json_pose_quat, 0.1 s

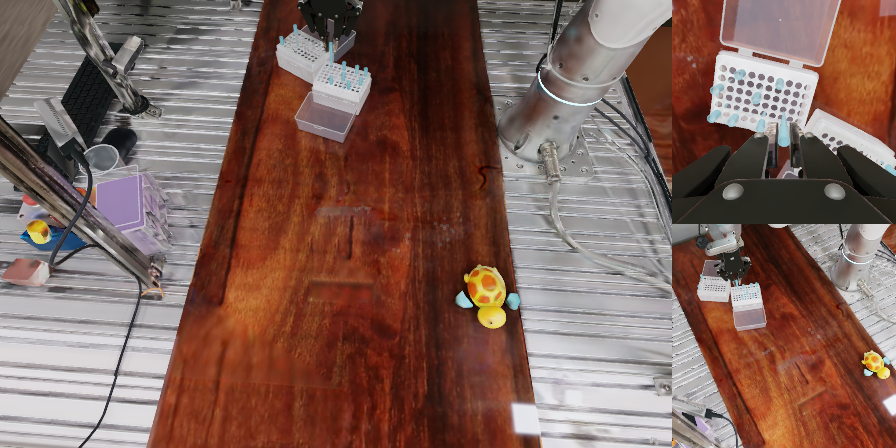R 464 -110 133, 0 0 -100, 100 -8 0, 9. Camera 399 597 691, 4 -45 -89, -100 -7 0
{"arm": {"position": [0.464, -0.110, 0.133], "rotation": [0.002, -0.736, -0.677, 0.001], "gripper": 0.009}}

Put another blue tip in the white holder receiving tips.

{"arm": {"position": [0.492, -0.131, 0.135], "rotation": [0.004, -0.781, -0.625, -0.002], "gripper": 0.000}}
